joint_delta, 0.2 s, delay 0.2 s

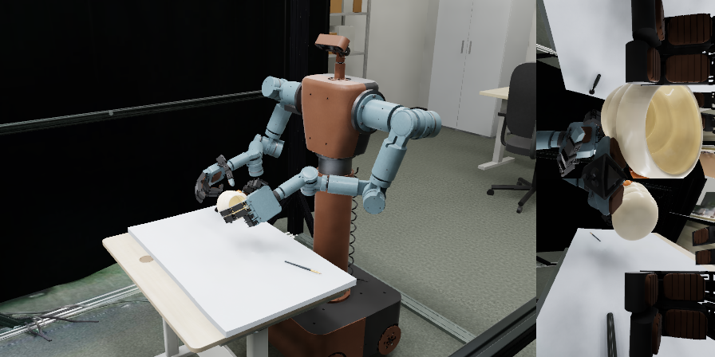R joints 108 -76 30 85 -58 -47 -36, 450 -162 159, -13 88 -46, -85 14 50, 107, tips -76 -55 120, -107 -175 113, -85 -191 107, -14 -81 61, 5 -92 53. L joints -99 -104 -47 78 -120 47 -128, 477 18 172, -10 -94 -31, 76 13 -64, 93, tips -71 63 114, -98 172 112, -72 181 110, -12 82 60, 8 92 53. Camera 1334 1478 884, -53 -78 -34, -83 56 0

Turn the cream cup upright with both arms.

R510616467550435526380482t501496498i507512504m507512505r500500500l500500500 L430524563413585440546471t499500500i500500500m500500500r500500501l500500500
